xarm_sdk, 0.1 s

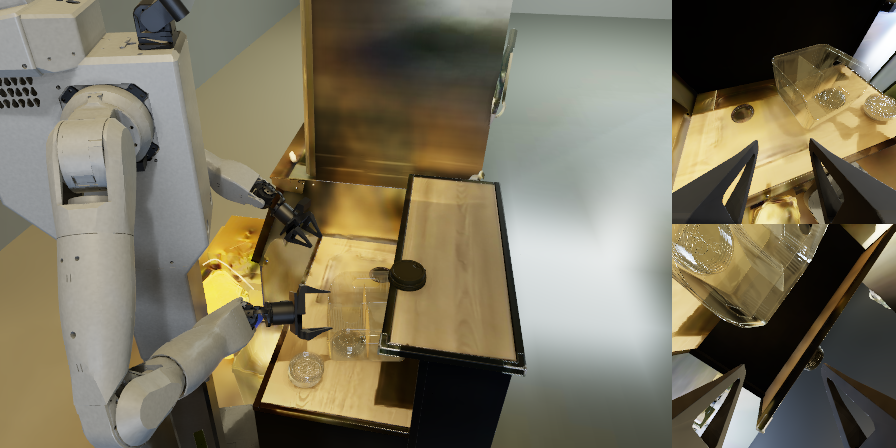R 402 -78 212, 98 13 -15, 5 60 80, 89. L 400 267 184, 69 -52 -51, -60 -80 0, 60. Camera 306 -1034 1135, 10 82 -56, 99 -12 0
right.set_servo_cartesian([402.4, -78.3, 211.6, 100.9, 35.4, 104.0])
right.set_gripper_position(840)
left.set_servo_cartesian([400.4, 266.8, 184.5, -179.5, -59.6, -37.5])
left.set_gripper_position(570)

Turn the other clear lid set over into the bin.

right.set_servo_cartesian([372.5, -111.9, 207.2, 97.6, 17.2, 102.3])
right.set_gripper_position(850)
left.set_servo_cartesian([400.5, 266.9, 184.5, -179.3, -59.6, -37.6])
left.set_gripper_position(568)
